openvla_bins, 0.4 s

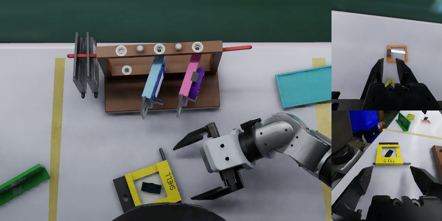R 38 103 816, -83 39 40, -34 -92 20, 81. L -395 26 823, -7 -44 89, 99 -14 1, 26. Camera 847, -1 -22 -98

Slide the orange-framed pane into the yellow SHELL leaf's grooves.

122 132 125 126 127 126 254 124 125 134 130 123 127 78
